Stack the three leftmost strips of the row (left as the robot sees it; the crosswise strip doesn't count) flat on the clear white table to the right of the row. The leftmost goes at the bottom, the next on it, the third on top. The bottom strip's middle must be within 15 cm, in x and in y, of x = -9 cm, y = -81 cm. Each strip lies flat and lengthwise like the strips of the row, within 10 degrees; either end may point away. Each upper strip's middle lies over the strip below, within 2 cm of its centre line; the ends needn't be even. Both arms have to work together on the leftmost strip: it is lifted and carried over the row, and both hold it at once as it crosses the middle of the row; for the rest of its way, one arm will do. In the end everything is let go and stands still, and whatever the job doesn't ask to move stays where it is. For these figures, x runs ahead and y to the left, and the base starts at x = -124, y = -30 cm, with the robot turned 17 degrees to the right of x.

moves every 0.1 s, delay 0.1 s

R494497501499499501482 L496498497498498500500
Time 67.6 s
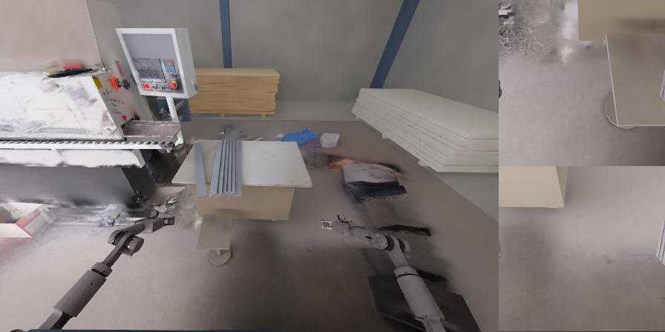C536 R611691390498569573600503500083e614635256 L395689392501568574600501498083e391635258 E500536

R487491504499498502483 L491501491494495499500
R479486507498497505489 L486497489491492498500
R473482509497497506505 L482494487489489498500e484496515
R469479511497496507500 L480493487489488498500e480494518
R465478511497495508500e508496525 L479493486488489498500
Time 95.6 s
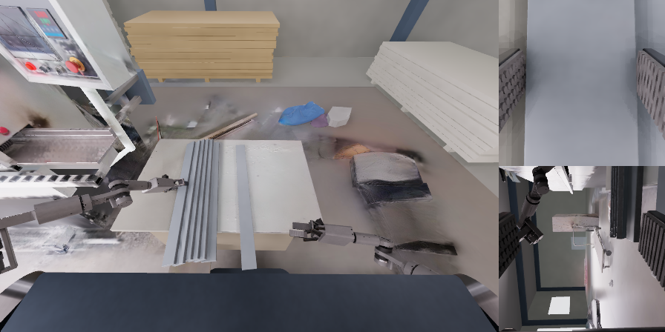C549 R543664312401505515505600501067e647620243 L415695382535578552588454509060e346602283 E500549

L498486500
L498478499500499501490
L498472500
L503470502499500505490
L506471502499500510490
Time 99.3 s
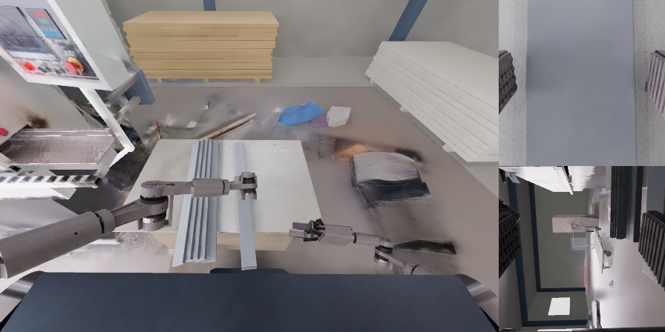C549 R543664312401505515505600501067e647620243 L496694381491588547599506509078e440601312 E500549

hold
hold
hold
hold
hold
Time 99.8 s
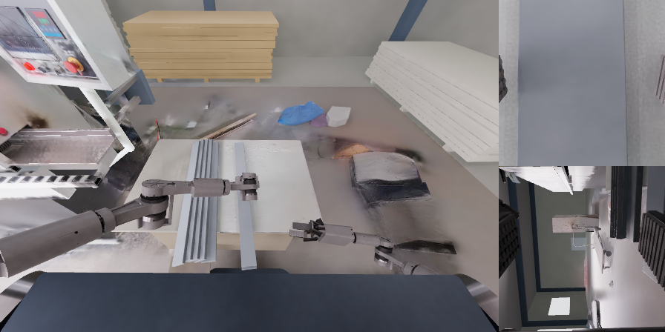C549 R543664312401505515505600501067e647620243 L497694380491588546599505509079e440600312 E500549

hold
hold
hold
L499489500
L499479500
L487468501500500497500
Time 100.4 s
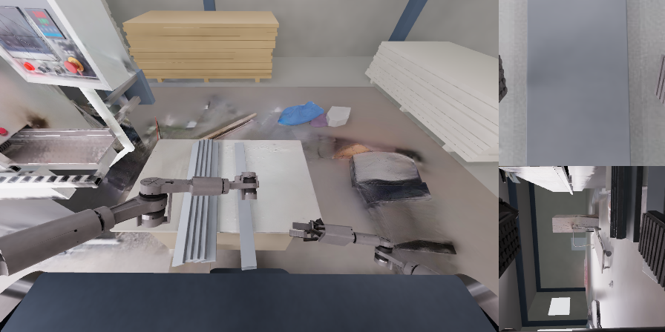C549 R543664312401505515505600501067e647620243 L496691380491588546599506509079e436600314 E500549

L474461501501500494500
L456474502501499491500e424501519
L440489501501499489500e411506506
L433496500501499490500
L433501498500499489500
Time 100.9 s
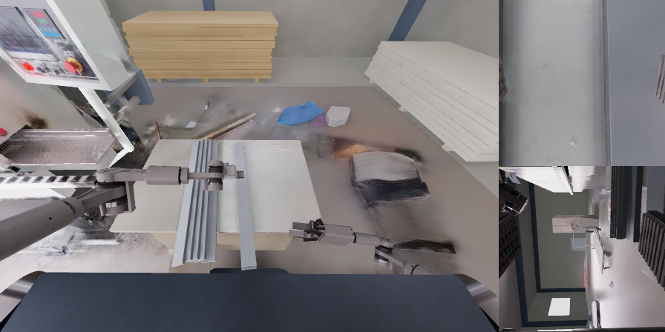C549 R543664312401505515505600501067e647620243 L473676381506587549599488508079e398600319 E500549

L433502499501499489500
L431501499501498489500e421503460
L432501498501498489500e427499454
L431502498501498489500
L431503497500498490500
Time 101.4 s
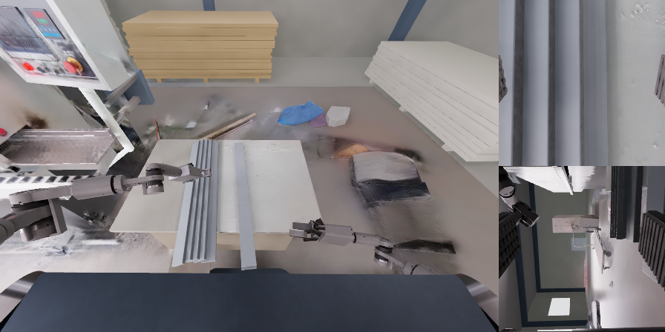C549 R543664312401505515505600501067e647620243 L440675381526582551593465509079e358599302 E500549

L431502498500498490500
L442509499501499490500
L451518499501498492500e476490470
L478520498500498496500e495505484
L502520498
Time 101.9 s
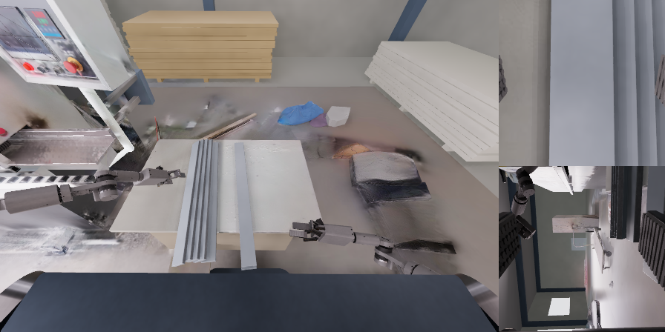C549 R543664312401505515505600501067e647620243 L413681381536577553587452510079e338591286 E500549

L507510500
L502502500
hold
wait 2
L506506501500501500500
L512512502
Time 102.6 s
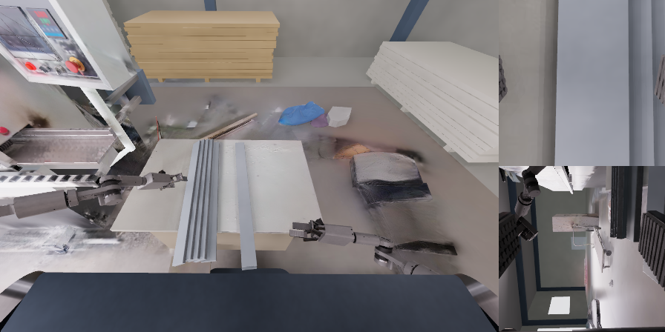C549 R543664312401505515505600501067e647620243 L416684381538576552586451510079e340595285 E500549

L515516503
L517519502500501500500
L513515501
L509511500
L506508501
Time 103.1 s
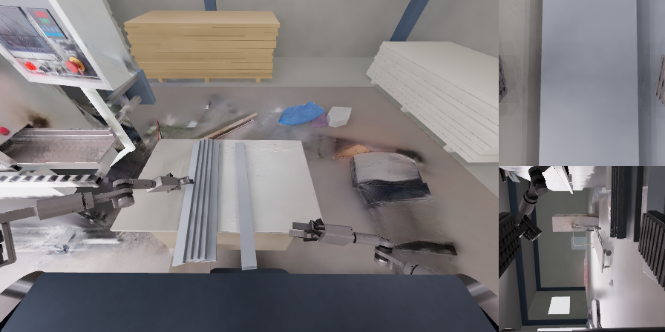C549 R543664312401505515505600501067e647620243 L423693382538577552587451509079e347601287 E500549

L505506500
L502503500500500500460
L501501500499500500460
L500500500500500500460
L500500500500500500460
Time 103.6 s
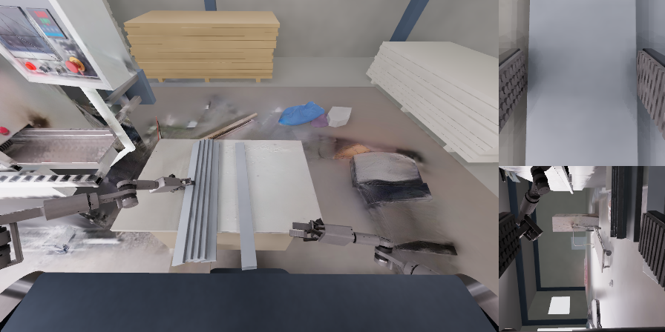C549 R543664312401505515505600501067e647620243 L424694382538577552586451509060e348602287 E500549

L500501499500500500460
L500499501500500500460
L499493499
L497486499
L497478500500500501490
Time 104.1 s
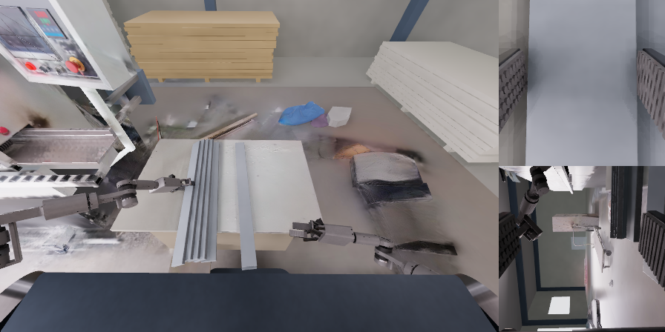C549 R543664312401505515505600501067e647620243 L424693381538577551587451509060e348601288 E500549

L498472501500500503490
L504471502500501507490
L508473503499501510490
L509477503500500508490e510499515
L508481503500500506490e510502512
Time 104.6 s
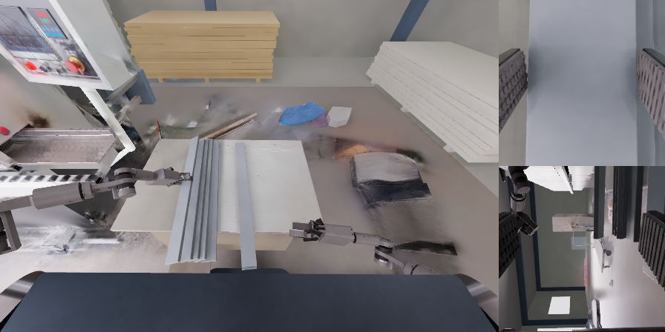C549 R543664312401505515505600501067e647620243 L424680381528582550592463510060e346597293 E500549

L506490501500500503490
L504496502
hold
hold
hold
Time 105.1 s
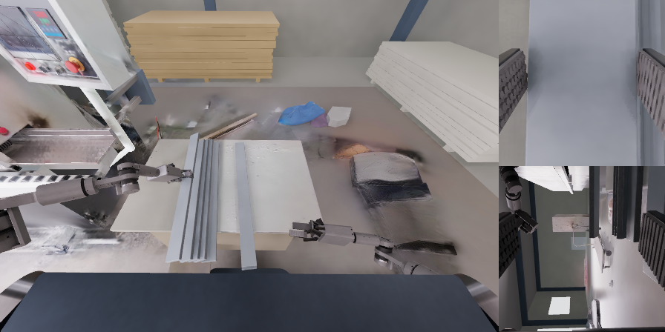C549 R543664312401505515505600501067e647620243 L425677382524583550594467510060e349597296 E500549

L510500500500500501490
L518500500499500503490
L533499500499501505490
L544499501500501506490
L553499500500501506490
L555499499499501507490
